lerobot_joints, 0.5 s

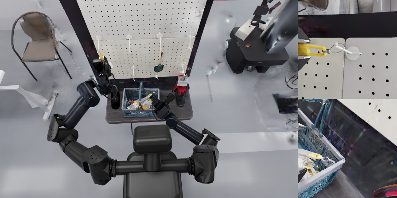R joints -24 -27 55 -101 -94 -14 -50, 528 -37 217, 79 22 -57, -30 -67 -68, 64. L joints -55 52 -33 -119 88 35 66, 598 272 609, 98 19 -10, 19 -98 1, 20. Camera -81 -1 1400, 46 1 -89, -2 -100 -2
{"right_j1.pos": -23.7, "right_j2.pos": -26.9, "right_j3.pos": 54.5, "right_j4.pos": -101.3, "right_j5.pos": -93.6, "right_j6.pos": -13.7, "right_j7.pos": -49.8, "right_grip.pos": 60, "left_j1.pos": -55.0, "left_j2.pos": 52.2, "left_j3.pos": -33.1, "left_j4.pos": -118.7, "left_j5.pos": 87.5, "left_j6.pos": 35.0, "left_j7.pos": 66.3, "left_grip.pos": 19}

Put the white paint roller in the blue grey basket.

{"right_j1.pos": -16.1, "right_j2.pos": -45.6, "right_j3.pos": 58.9, "right_j4.pos": -125.7, "right_j5.pos": -76.1, "right_j6.pos": -13.0, "right_j7.pos": -57.5, "right_grip.pos": 100, "left_j1.pos": -51.5, "left_j2.pos": 57.8, "left_j3.pos": -29.1, "left_j4.pos": -127.4, "left_j5.pos": 93.9, "left_j6.pos": 33.9, "left_j7.pos": 71.4, "left_grip.pos": 0}
